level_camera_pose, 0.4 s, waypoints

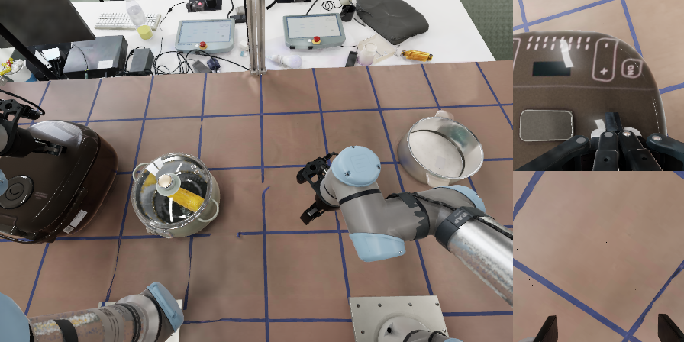R 161 694 179, 0 100 0, 80 1 60, 88. L -588 587 336, 1 93 36, 97 7 -22, 0. Camera 803, -3 91 40, 100 4 0
R540674295500600500580501560088 L353647334501593536597507478000

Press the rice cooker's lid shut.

L353649334501593536597508478000
